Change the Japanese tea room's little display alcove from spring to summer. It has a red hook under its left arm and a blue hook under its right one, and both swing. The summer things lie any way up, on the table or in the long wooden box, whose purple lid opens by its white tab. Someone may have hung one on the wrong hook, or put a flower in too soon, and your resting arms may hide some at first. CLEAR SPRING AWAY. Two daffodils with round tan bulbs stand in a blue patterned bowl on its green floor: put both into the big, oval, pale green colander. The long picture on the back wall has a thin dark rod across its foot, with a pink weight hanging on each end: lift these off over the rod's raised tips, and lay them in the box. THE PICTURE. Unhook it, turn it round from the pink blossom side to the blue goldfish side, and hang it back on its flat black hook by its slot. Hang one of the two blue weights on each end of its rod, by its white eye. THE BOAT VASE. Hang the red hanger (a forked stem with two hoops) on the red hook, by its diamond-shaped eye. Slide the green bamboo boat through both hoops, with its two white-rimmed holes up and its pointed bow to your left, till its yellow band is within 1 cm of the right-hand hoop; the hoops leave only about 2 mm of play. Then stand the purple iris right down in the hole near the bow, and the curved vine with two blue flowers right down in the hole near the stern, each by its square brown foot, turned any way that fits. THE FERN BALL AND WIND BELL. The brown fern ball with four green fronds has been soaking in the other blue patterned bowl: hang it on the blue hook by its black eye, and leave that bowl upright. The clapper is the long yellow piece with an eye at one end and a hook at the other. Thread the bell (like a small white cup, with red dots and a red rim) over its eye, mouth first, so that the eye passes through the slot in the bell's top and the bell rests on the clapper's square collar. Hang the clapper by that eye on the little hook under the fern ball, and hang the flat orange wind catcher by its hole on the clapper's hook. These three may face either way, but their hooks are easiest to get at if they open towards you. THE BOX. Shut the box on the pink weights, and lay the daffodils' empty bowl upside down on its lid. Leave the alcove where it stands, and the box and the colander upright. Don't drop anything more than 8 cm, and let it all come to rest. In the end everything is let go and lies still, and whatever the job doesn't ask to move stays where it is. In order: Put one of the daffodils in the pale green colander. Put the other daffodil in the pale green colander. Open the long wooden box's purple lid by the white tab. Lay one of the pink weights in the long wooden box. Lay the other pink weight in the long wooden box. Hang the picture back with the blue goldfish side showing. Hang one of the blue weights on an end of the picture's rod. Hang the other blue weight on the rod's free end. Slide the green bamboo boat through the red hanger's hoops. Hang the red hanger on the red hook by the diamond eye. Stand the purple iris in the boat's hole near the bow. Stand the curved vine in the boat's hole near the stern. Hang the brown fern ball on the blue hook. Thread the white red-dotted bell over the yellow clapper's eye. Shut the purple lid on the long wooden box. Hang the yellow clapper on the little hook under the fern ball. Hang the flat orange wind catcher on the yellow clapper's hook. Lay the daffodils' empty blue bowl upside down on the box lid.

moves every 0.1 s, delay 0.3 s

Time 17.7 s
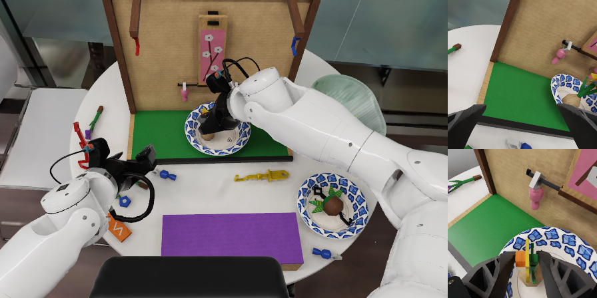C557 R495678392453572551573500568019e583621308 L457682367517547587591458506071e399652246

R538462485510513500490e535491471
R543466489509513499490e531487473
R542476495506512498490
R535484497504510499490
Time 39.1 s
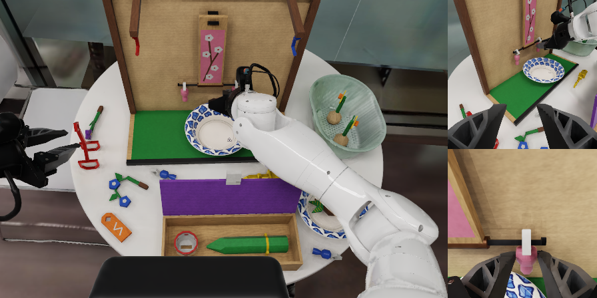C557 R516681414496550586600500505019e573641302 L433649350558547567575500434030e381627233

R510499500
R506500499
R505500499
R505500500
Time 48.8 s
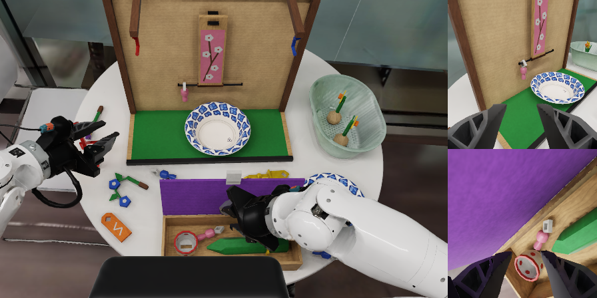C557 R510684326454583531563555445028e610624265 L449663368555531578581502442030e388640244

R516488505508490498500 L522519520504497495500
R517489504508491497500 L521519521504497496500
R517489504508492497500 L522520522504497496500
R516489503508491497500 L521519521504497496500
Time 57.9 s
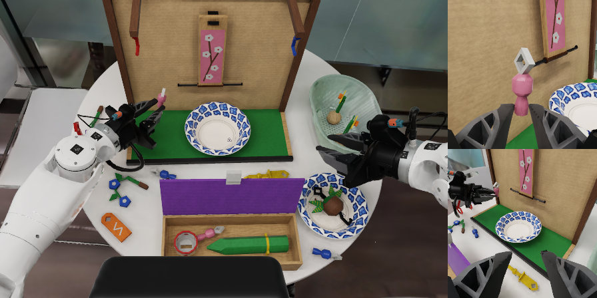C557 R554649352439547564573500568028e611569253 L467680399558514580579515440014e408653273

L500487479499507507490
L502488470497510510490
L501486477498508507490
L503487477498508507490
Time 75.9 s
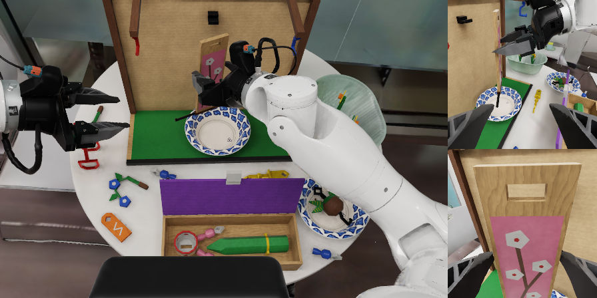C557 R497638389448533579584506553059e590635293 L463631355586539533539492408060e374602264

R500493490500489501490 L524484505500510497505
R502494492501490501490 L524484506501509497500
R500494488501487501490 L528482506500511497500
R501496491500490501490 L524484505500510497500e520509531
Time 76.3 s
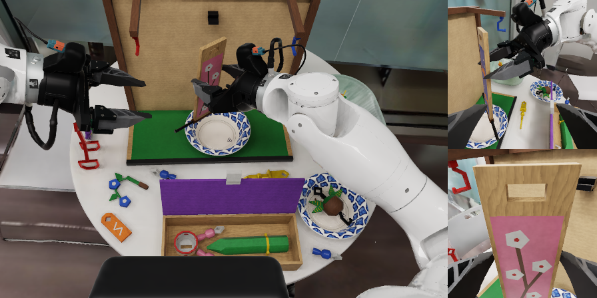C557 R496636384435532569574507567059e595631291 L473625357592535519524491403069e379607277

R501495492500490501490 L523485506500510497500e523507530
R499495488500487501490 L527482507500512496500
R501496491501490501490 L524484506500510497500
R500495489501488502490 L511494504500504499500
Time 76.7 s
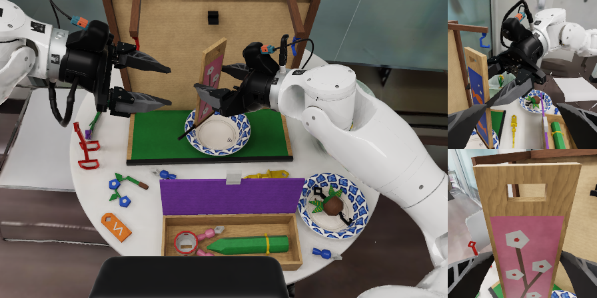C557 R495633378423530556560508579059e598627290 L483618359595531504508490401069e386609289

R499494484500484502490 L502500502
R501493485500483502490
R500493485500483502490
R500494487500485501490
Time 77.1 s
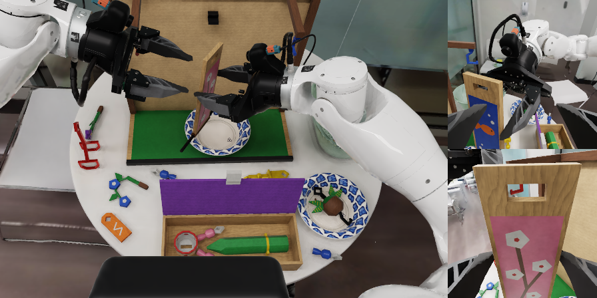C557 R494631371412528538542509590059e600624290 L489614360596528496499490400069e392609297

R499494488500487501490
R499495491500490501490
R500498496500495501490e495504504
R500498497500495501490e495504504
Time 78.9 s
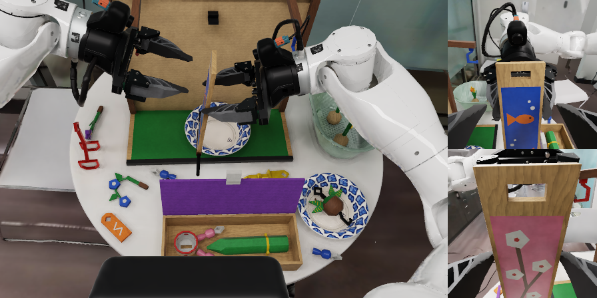C557 R494626359403524499501510600059e596621297 L490614361596528496499491400069e393610297

L507503499
L506502499
L507502499
L508502498
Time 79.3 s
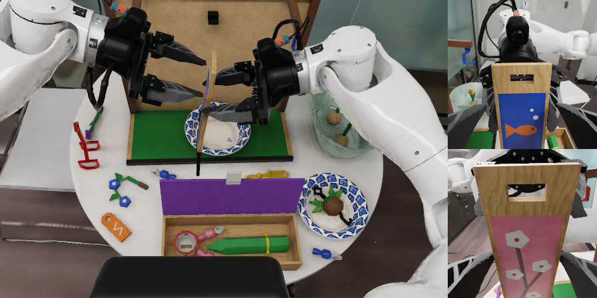C557 R494626359403524499501510600059e596621297 L495616360596527496499490401069e395611299

L508502498
L508502499
L507502499
L504501499
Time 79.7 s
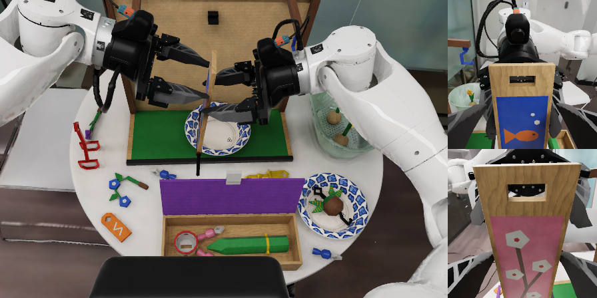C557 R494626359403524499501510600059e596621297 L498617360596527496499490400069e396612299

hold
L500500499500500500460
L500500500500500500460
L500500500500500500460
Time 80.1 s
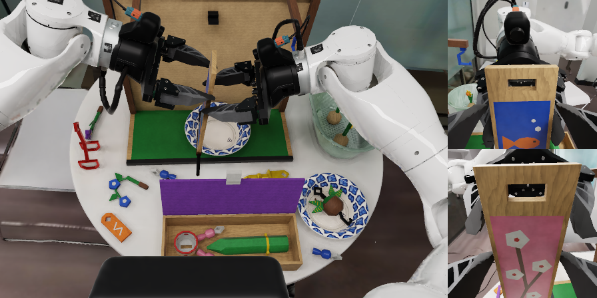C557 R494626359403524499501510600059e596621297 L500618360596527496499490401069e396612300

L500500500500500500460
L500500500500500500460
hold
hold
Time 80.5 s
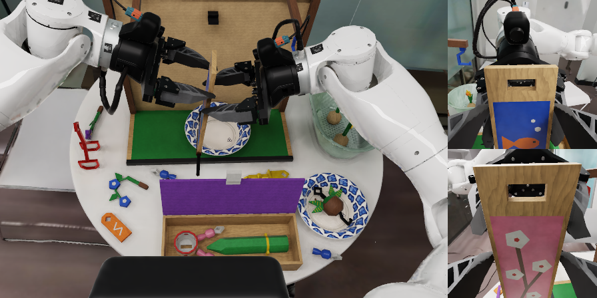C557 R494626359403524499501510600059e596621297 L500618360596527496498490401060e396612300

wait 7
R500500500500500500514
R500500500500500500512
R500500500500500500510
hold
hold
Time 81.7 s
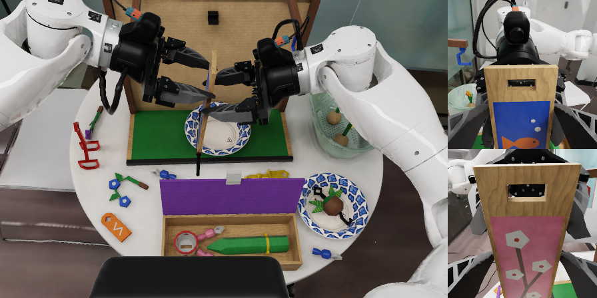C557 R494626359403524499501510600069e596621297 L500618360596527496498490401060e396612300

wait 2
R514497500
R529493500
R528494502
R527499501500504499500
R532502498500506498500
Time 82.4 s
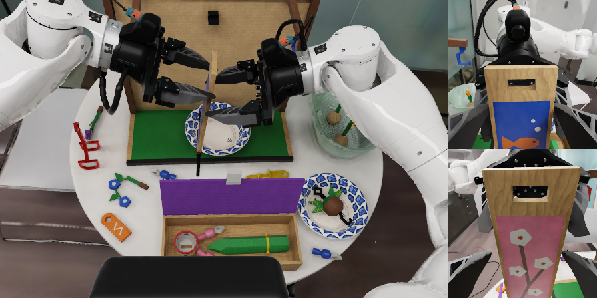C557 R499625359403524498501510600070e598620295 L500618360596527496498490401060e396612300

R525503498500505498500
R522509496500508497500 L500500504501493500490
R526515494500513496500 L501501508501485500490
R522512495499510496500 L500500502501490500490
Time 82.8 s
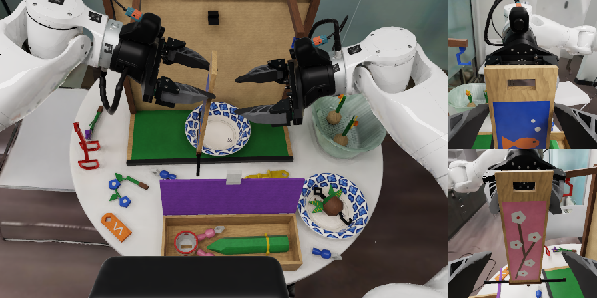C557 R511625359404526505507510599070e604617288 L500618360596527496498490401060e396613299

R520513493499509496500 L501500502501491500490
R526516494500512496500 L500501509501485500490
R521513494499509496500 L500502504501490500490
R521513493499509496500 L501502504501491500490
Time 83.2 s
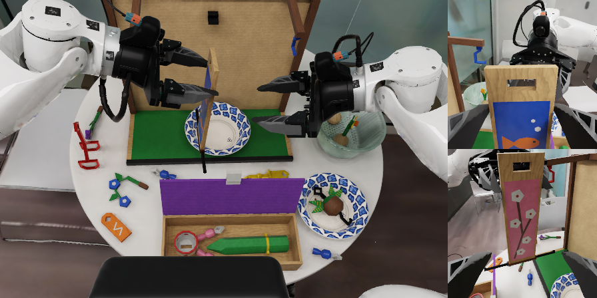C557 R520630358407530520524509597070e610612277 L500618364595527514517492402060e393614295

R527516493500513495500 L500502511501486500490
R521514494499510495500 L500502505501490500490
R519514493498509496500 L500502506501490500490
R526517493499513496500 L499503512501485501490
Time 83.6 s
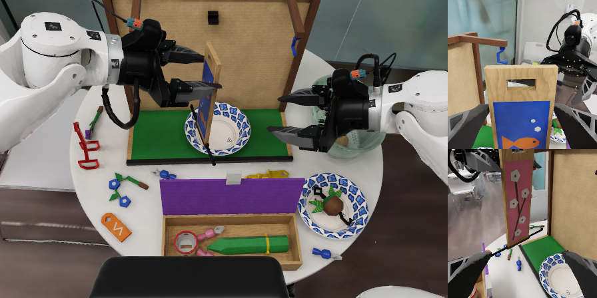C557 R531635357414536536541507591070e615603266 L500619368590527533536493407060e391617292

R522515493499509496500 L500503506500490501490
R520515492499509496500 L502503506501491500490
R527516494499513495500 L500504513502486500490
R521514493498509496500 L502503507501490499490
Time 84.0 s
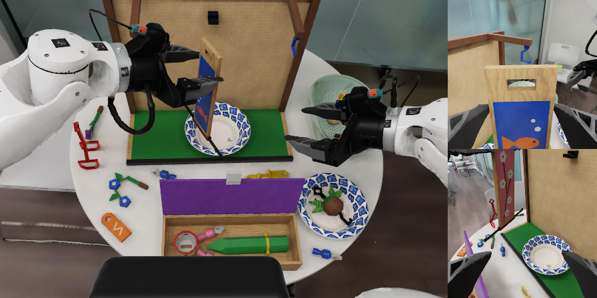C557 R540641355422541548554505584070e616591256 L499620372584528548551494414060e390620290

R520514493499509497500e495475491 L503503507501490499490
R526517493499513496500e493471490 L501505514501486500490
R520514493498510495500 L503504507500491500490
R506506495499503498500 L502505509501490500490
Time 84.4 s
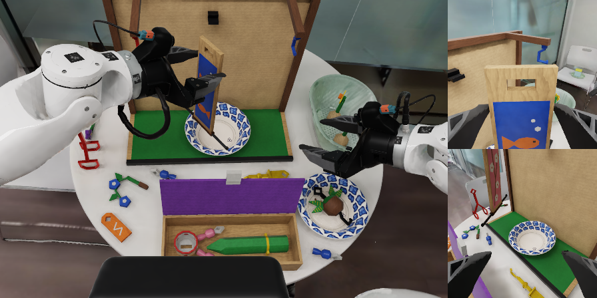C557 R549646354433544560567502574070e615583251 L498622378573526564567496425060e392623291

R500502498 L500508516502484500490
R500502499 L503511516502483500490
L504511516501484500490
L503512518501483500490
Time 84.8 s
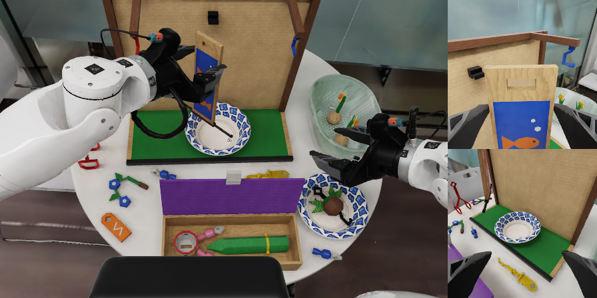C557 R554649353440547565573500568070e613577248 L498624384558525578581498441060e398628293

L503513519502483500490e534521508
L504515519502483500490e536520508
L503516519501482500490
L504515518501484500490
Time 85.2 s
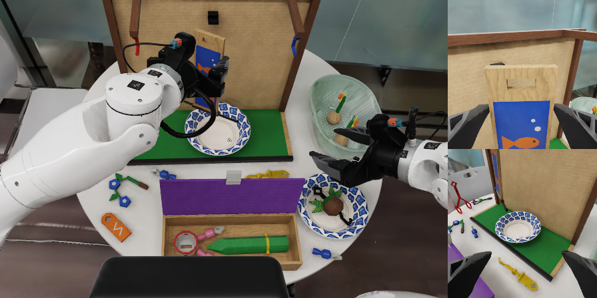C557 R554649353440547565573500568070e613577248 L498628392536522591593500463060e409635297

L505514515501487500490
L503512512501489500490
L502509509501491500490
L502508508501493501490
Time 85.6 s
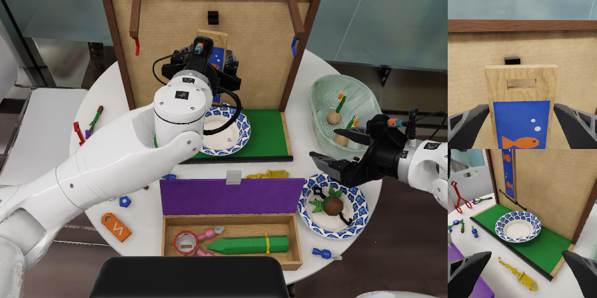C557 R554649353440547565573500568070e613577249 L499634400513520597599500487060e423640300

L502506506501495501490
L502504505501496500490
L502503505501496500490
L502504505501496500490
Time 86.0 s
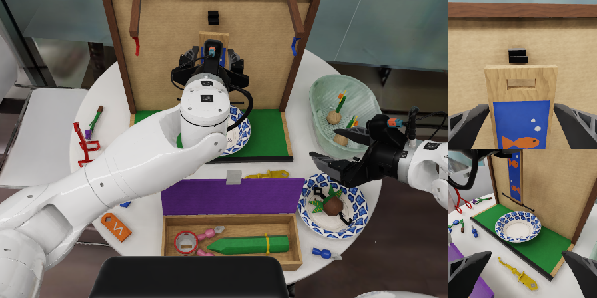C557 R554649352440547565573500568070e613577249 L499637403502519598600500498060e431641302

L501504504501496500490
L501503503500497501490
L501501502
hold
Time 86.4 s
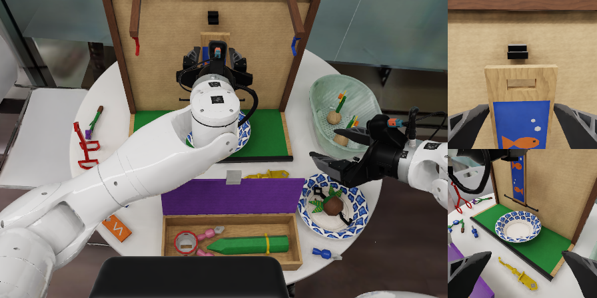C557 R554649352440547565573500568070e613577249 L500639405496518598600499504060e434642303

hold
hold
hold
L500494503
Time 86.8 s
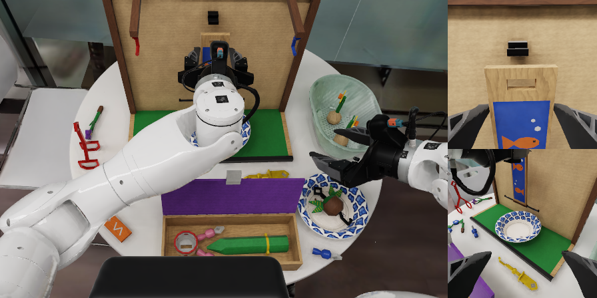C557 R554649352440547565573500568070e613577249 L500639406495518598600500505060e436641303

L499489507
L498486509
L497487509
L498492506
L499497502
L500500504
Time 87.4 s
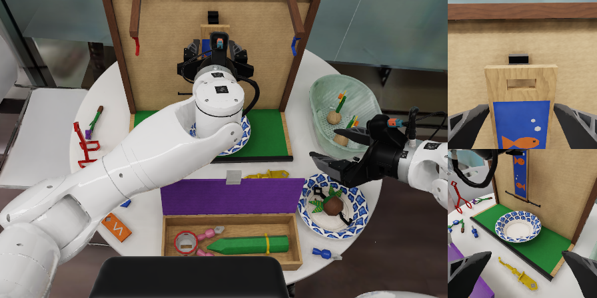C557 R554649352440547565573500568070e613577249 L499635409495518598600501505060e436639305

L500500507
L500500509
L500499508
L500499505
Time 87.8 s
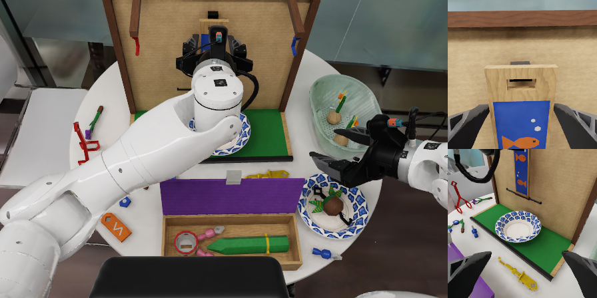C557 R554649352440547565573500568070e613577249 L499634411495518598600501505060e436638306

L500499505
L500500506
L499499505
L500500503
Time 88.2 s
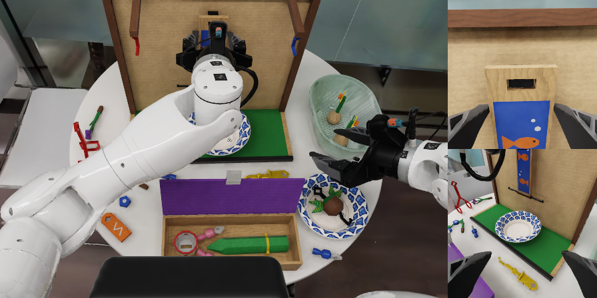C557 R554649352440547565573500568070e613577249 L499634413495518598600501505060e437637307

L500502501
L500503500
L500504500
L500503500
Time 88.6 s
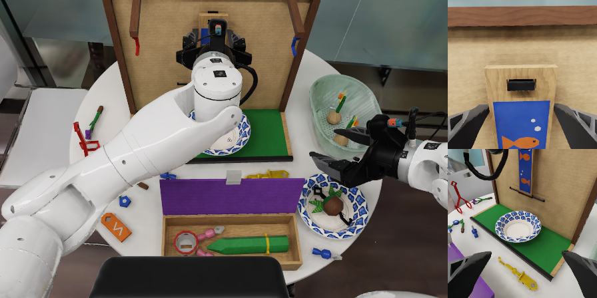C557 R554649352440547565573500568070e613577249 L499634415495518598600500505060e438637307

hold
hold
hold
R488507505499497498494 L500501500500500500514
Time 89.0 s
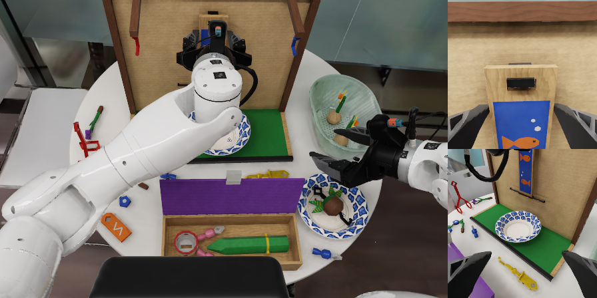C557 R554649352440547565573500568070e614577249 L499635415495518598600500505060e438637307

R476514511498494495494 L500501500500500500512
R469514515498492494500 L500500500500500500510
R482506510499495497500
R482504512500496499493
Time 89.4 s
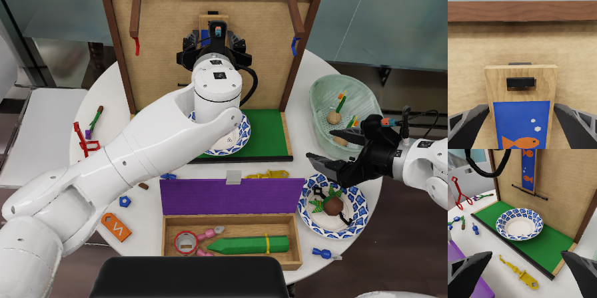C557 R550653354439551561570498572065e615582252 L499635415495517598600500505068e438637307

R477510516499495496493
R469509518499494497500
R482502512500497499500
R482503512500497498493 L500499490
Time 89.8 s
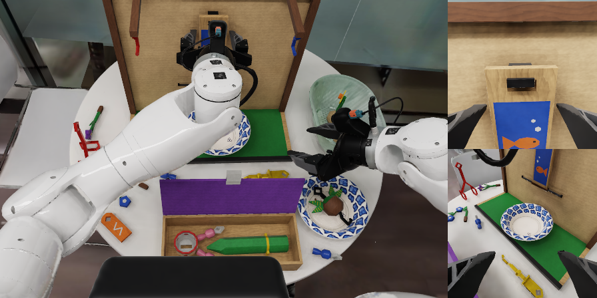C557 R541658359438557554563496577059e616596260 L499635415495517598600500505070e438637307

R476508516499495496493 L500497480
R467508519499494498500 L502496476
R482504512500497499500 L502497486
R482505510500497498494 L495500486499503500500
